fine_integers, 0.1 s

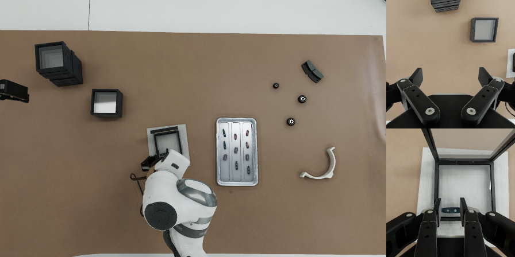R 471 87 27, 45 8 -89, 18 -98 0, 28. L 581 421 315, 3 -1 -100, 0 -100 1, 88. Camera 427 7 886, 15 -3 -99, 0 -100 3
47122,8678,2650,-30009,-2662,-7184,2810,58130,42096,31529,31289,-7,513,8758

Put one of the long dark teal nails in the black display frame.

46945,8445,2745,-30030,-2674,-7155,13,58128,42092,31533,31289,-10,513,8760
